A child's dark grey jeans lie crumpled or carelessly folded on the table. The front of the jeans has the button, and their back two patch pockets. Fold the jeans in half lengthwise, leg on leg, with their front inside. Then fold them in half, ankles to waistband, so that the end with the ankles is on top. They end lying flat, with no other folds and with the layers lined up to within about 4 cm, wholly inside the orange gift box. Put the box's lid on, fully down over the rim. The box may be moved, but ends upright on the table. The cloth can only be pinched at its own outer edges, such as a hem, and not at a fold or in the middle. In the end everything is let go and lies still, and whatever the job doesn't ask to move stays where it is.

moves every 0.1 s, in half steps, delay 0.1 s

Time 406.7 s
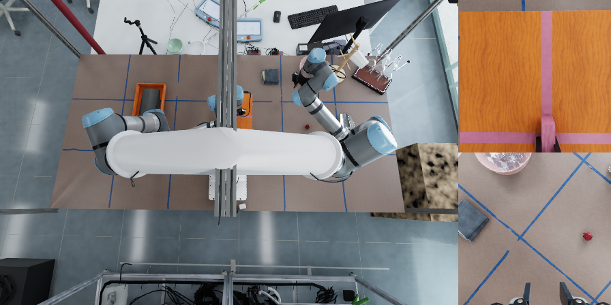C576 R597816426499600500563500422039 L501850398500600500600500496015

L358394528
L358394528
L358394528
L392418521
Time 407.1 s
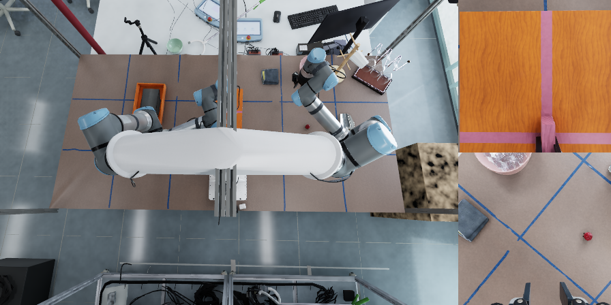C576 R597816426499600500563500422039 L484837401500600500600500496015

L425444515
L456468509
L477484506
L488492504
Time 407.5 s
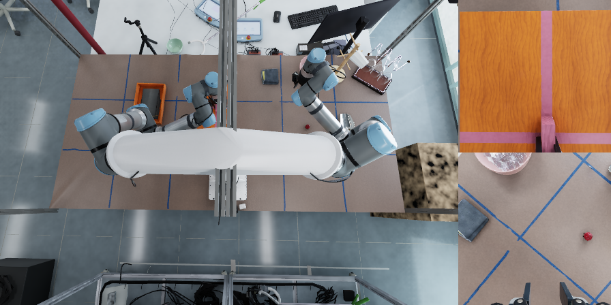C576 R597816426499600500563500422039 L474829403500600500600500496015

L493496503
hold
hold
hold
